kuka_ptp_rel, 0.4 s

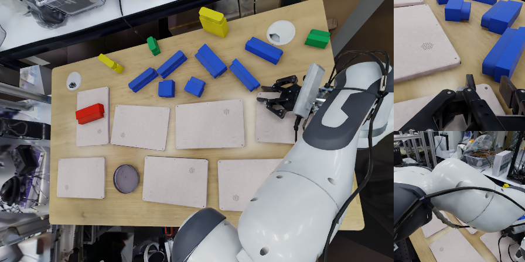R joints -31 67 -11 -63 67 88 44, 656 -224 29, 27 86 -44, 95 -31 -1, 37. Camera 459 -199 700, 9 28 -95, 7 -96 -28

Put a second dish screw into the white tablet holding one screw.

PTP_REL {A1 1.79, A2 -5.56, A3 -0.88, A4 -6.36, A5 -0.77, A6 1.71, A7 -3.64}
GRIP(37.1)
